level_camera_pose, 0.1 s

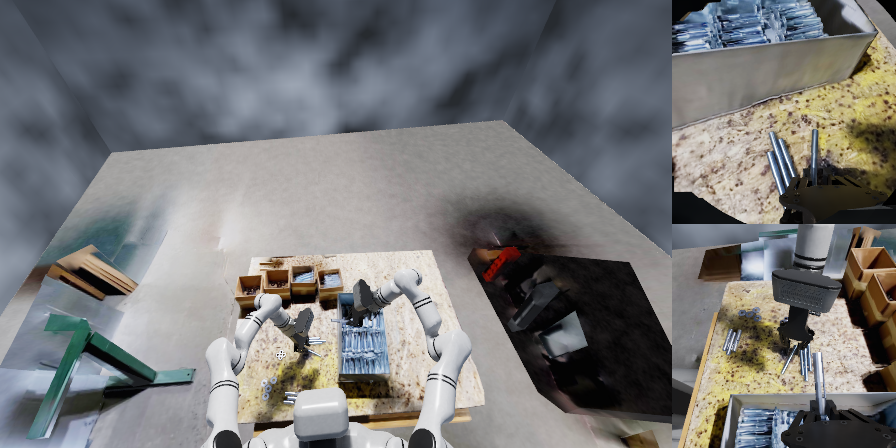R 52 1016 471, -54 84 -3, -7 0 100, 14. L -116 1193 439, 36 93 -11, -29 0 -96, 21. Camera 1224, 0 72 69, 100 0 0
R513754368446584497493500600014 L471798360536593489471500404021

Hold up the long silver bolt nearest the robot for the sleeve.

R513754368446584497493500600000 L472800359536593489471500404021
